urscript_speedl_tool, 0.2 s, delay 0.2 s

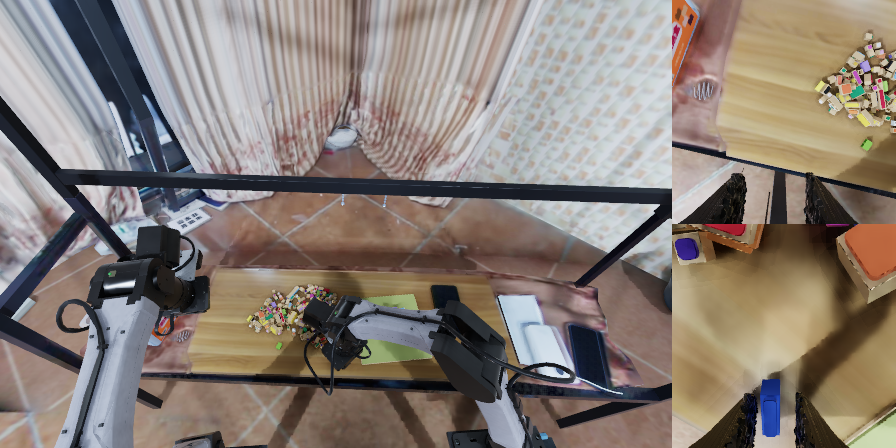R 30 830 267, 2 100 -1, 75 -1 66, 21. L -295 593 306, -6 93 36, 98 0 18, 31. Camera 843, 1 74 67, 100 -1 0

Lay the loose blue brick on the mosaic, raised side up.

speedl(in_tool([-0.001, -0.001, 0.001, -0.01, -0.03, 0.00]), a=5) # right
rq_move(211) # right
speedl(in_tool([0.000, 0.000, 0.000, 0.00, 0.00, 0.00]), a=5) # left
rq_move(173) # left
